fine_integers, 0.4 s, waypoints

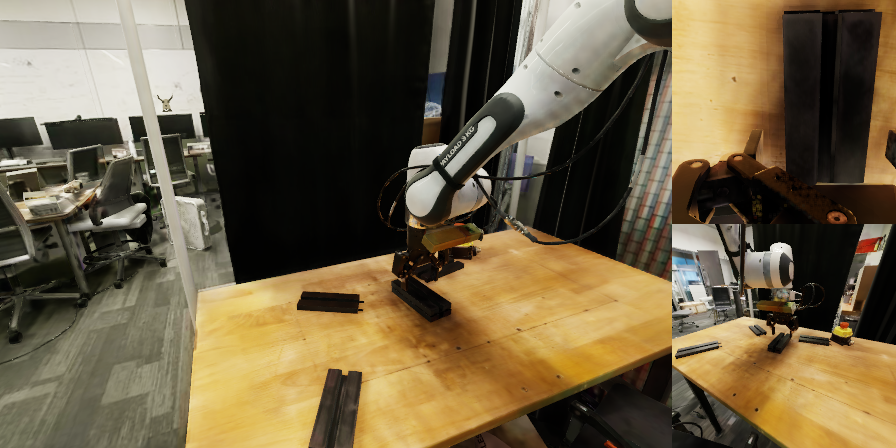R 582 -76 44, 2 0 -100, 15 99 0, 85. Camera 94 485 488, 78 -51 -35, -56 -83 -4
58207,-7581,4422,2368,31175,-11,8472

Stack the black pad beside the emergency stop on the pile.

60226,-12640,6167,10218,29693,-21,8480
